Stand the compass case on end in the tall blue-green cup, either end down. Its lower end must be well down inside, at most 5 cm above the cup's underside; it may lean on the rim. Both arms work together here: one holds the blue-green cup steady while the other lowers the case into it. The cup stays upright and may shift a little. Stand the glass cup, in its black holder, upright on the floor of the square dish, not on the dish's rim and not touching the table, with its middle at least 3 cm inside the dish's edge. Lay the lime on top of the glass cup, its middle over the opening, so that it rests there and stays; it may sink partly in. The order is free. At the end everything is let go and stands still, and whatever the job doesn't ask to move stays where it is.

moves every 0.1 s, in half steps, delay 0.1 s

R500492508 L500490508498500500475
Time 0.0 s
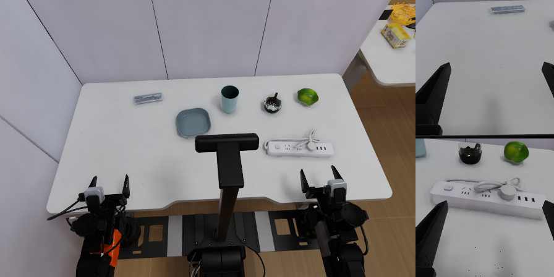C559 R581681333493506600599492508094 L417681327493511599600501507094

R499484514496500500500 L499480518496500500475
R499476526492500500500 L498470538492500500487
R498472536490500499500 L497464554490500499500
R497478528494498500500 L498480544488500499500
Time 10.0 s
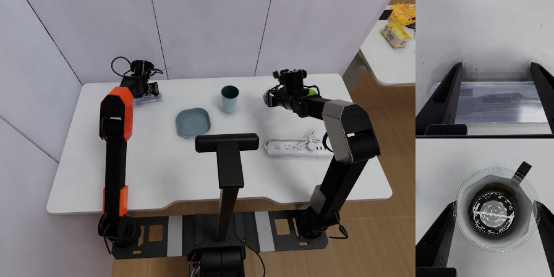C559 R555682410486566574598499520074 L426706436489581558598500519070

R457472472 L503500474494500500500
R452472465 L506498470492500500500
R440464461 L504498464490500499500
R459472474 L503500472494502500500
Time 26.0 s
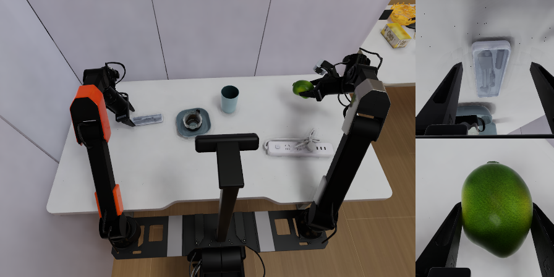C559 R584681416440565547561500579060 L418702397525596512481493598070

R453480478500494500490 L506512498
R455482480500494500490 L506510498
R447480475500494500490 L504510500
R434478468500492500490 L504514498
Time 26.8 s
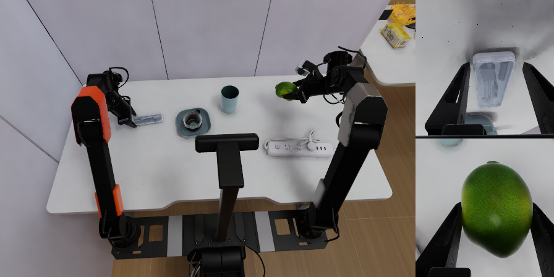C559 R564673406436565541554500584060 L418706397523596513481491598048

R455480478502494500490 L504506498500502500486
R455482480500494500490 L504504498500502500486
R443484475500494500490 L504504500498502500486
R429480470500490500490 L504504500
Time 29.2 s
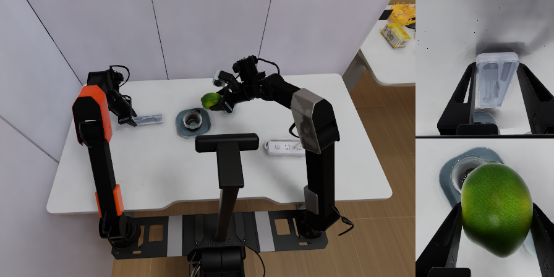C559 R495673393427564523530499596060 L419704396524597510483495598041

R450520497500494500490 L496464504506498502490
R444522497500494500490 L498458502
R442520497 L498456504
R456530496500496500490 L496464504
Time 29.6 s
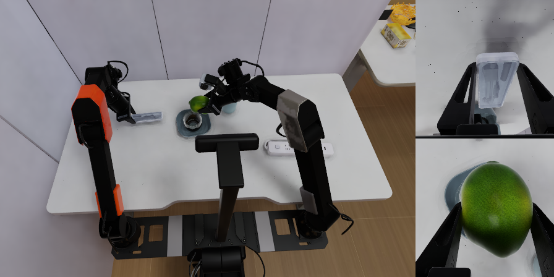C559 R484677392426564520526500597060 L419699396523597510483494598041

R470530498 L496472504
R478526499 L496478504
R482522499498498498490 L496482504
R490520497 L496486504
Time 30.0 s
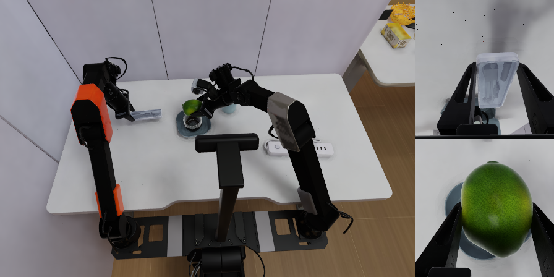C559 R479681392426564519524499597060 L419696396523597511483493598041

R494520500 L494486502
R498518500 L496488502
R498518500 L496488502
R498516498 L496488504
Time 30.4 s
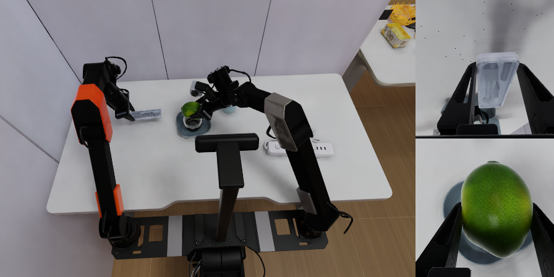C559 R478685392426565518524500597060 L419696396523597511483493598041

R498514498 L496488504
R498512498 L496490502
R498508500 L496492500
R498506498 L498494500
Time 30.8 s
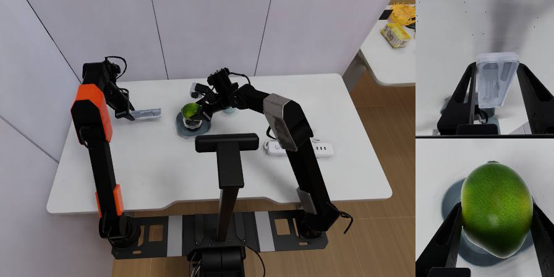C559 R478687392426565518524500597060 L419695396523597511483492598041

hold
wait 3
L504494498502504500490
L510486497506506502490
R500506496 L519470491512514509490
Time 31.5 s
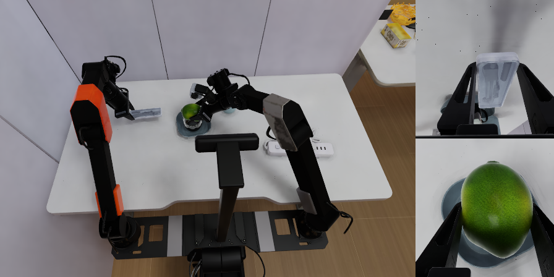C559 R477687392426565518523500597060 L419694396522597513483491598041

R498510492 L527456487517520513490
R500508492500500500534 L541440484523526513490
R500502496500500500534 L547432482527528515490
R500498500500502500522 L533448486520518509490
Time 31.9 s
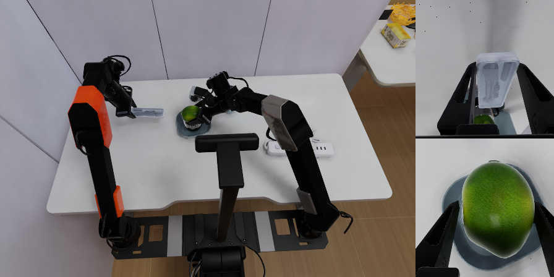C559 R477689391426565517523500597080 L424687394516597521497480598041

L535448486520520509490
L537442484523526515490
L531456488518518509490
R502496498 L535450486520520509490
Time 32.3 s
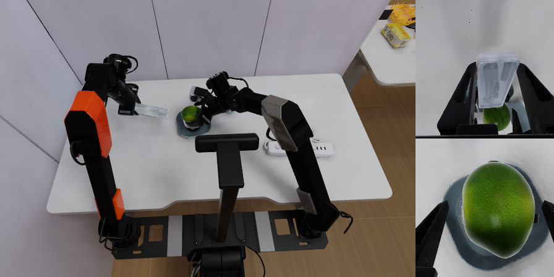C559 R477689391426565518523500597093 L430678391512594531512468594041

R504494498 L537444484523524515490
R502496500 L533456486516518509490
R506492500 L535450486518520509490
R510488499 L537446484521526515490
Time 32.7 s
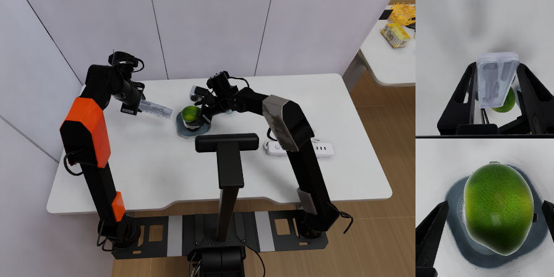C559 R477688391426565518524500597093 L435670389509591540526459587041

R510490499 L533458488518520509490
R516476499 L535452486520520507490
R526468497 L539444484523524513490
R534450498502502504500 L549432479527530515490
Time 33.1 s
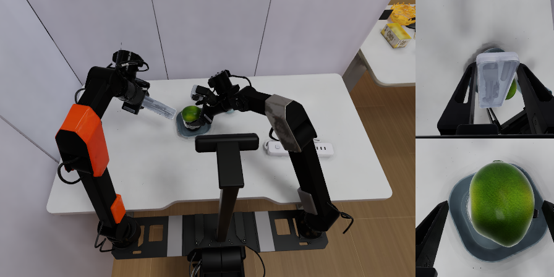C559 R479686389426565517523500597093 L441661387507587550542452577041

R542440504505504510500 L551428477527532515490
R548444509507508512500 L551428479529530516490
R552452511505510514500 L551430481529530516490
R553458513507512518500 L557442487527532515490
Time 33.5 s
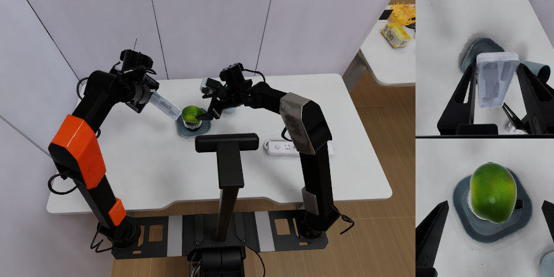C559 R486674389422559522526498597093 L449649383508578562562447558041

R555460517509514522500 L560450497527530513490
R555466517509514524500 L565470511525530513490
R555470519511516525500 L569486522525530515490
R557476521511516525500 L571502528523528517490
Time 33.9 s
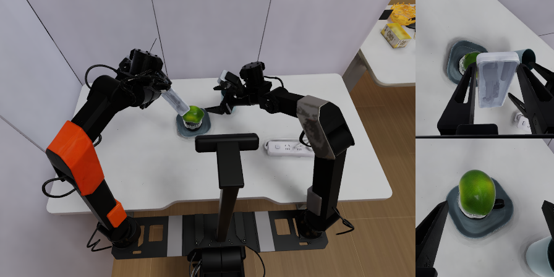C559 R495666392416543532535497594093 L460640384514566574577446533041

R557480519509514522500 L572510532523528517490
R539492512505510512500 L549512523513518511490
R539506514505508510500 L547514522511516511490
R551512519505508516500 L558510533519524515490
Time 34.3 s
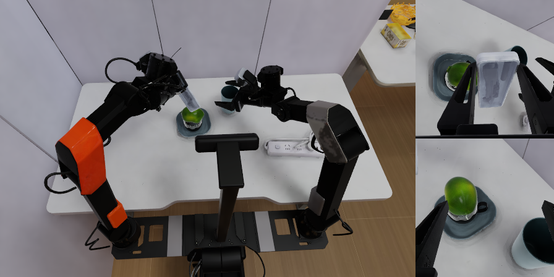C559 R504662395414529541542497591093 L471641389520557580586451513041

R543516516501508510500 L547508524516516509490
R545528516502508506500 L545518522511516511490
R553534519503506510500 L559512529517522515490
R547534517502506506500 L547510524513516511490
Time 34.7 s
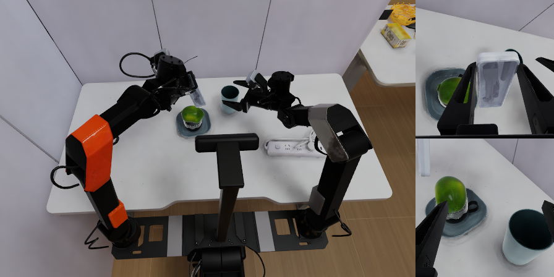C559 R512664398413520545546497589093 L480641394526548584591458496041

R547546519500508504500 L551516525513518511490
R549546519502506506500 L561516529517524515490
R543540516500504504500 L549514523513518511490
R539542516498504504500 L553518527513518511490
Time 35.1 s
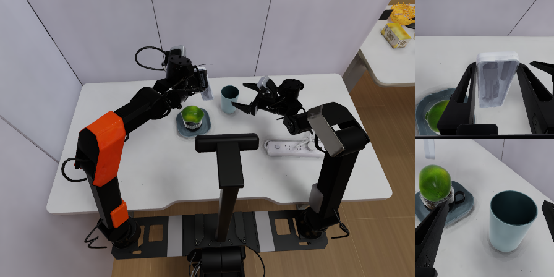C559 R521671401414515549549498587093 L489641399534540585592467479041

R539538514500504506500 L564516533519524515490
R531528512 L549512525513516511490
R524528509 L551520527511516511490
R520518507502502502500 L560514531519524515490
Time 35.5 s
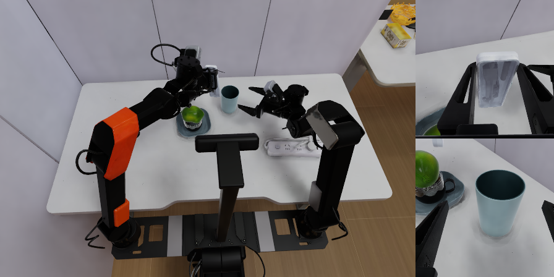C559 R526677403414513550550500586093 L498643404541535584591478465041

R518512507 L547508524516518509490
R510514505 L541522524510512509490
R504506502 L541518522511514511490
R504502502 L541512522512514509490
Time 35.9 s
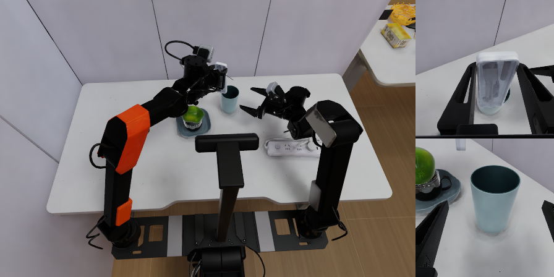C559 R528678404415511551551499586093 L506644409549529582587489452041

R504502500 L531514518508510506490
R504502500 L525514515508508504490
R504502502 L521516511506508504490
L517514511506508504490
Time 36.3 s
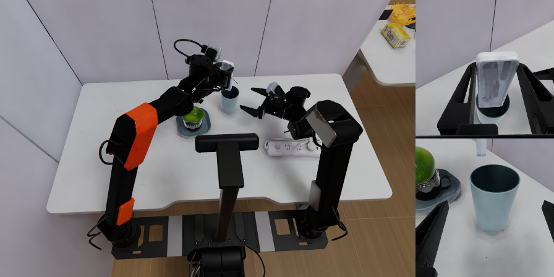C559 R528678404415511551551499586093 L511646411553527580584495446041

L515510511506506504490
L514508509506504502490
L514510507504504502490
L512516507
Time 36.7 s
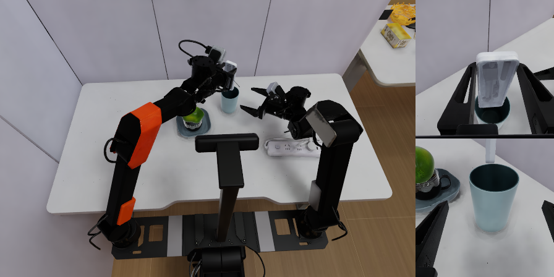C559 R529678404415511551551499586093 L514647412556525579582499443041

L508514504
L504508502
L502504502
hold
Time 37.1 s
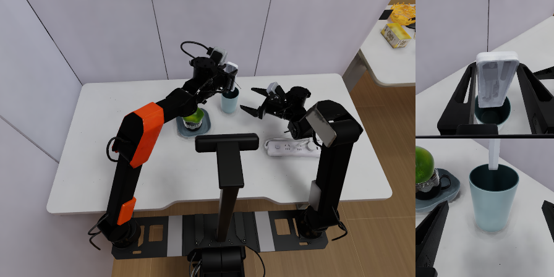C559 R529678404415511551551499586093 L515649413556525579582499442041

hold
hold
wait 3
R496506502
R492514504
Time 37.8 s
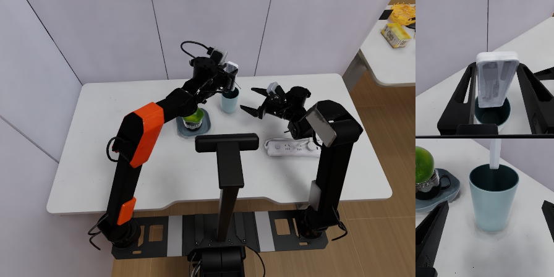C559 R529679404415511551551499586093 L515649413556525579581499442041

R481524509
R475528515
R463530516498498498500
R459526518
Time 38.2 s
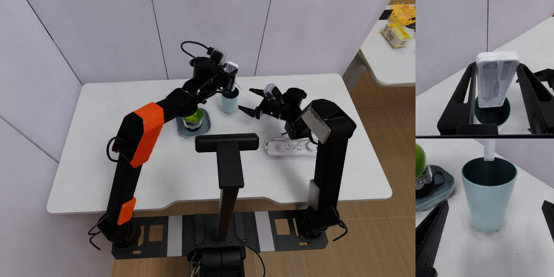C559 R527683407415512552552499585093 L515649413556525579581499442041

R469514510
R473510511
R471508513
R469508512
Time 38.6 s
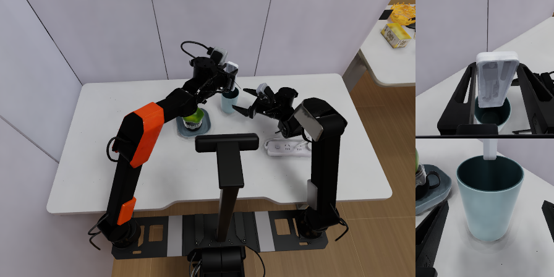C559 R521686410415512552552499585093 L515649413556525579581499442041

R480508505
R484504505
R484502505
R482504505
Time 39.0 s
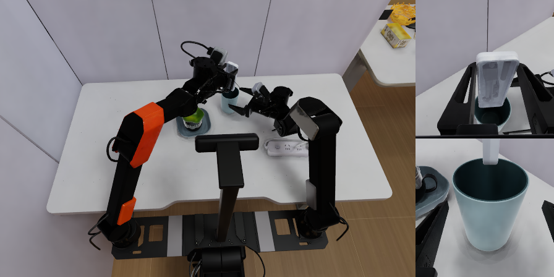C559 R518687412415512552552499585093 L515649413556525579581499442041

R482506505
R486504503
R486502501
R484502503
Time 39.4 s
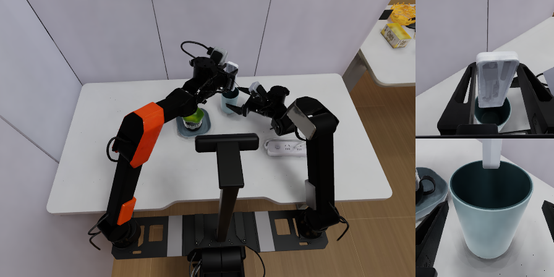C559 R516688414415512552552499586093 L515649413556525579581499442041

R486502501500500500467
R492502498498500500467
R494500496498500500481
R496502498500500500491
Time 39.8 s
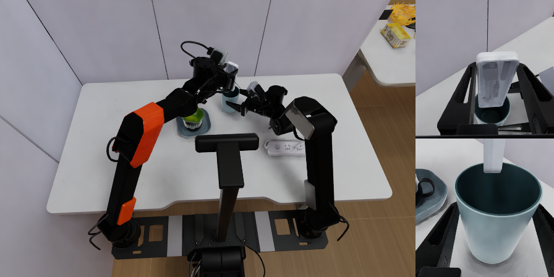C559 R515688414415512552552499585069 L515649413556525579581499442041

R496502498500500500491
R496500498500500500492
R496500498
hold
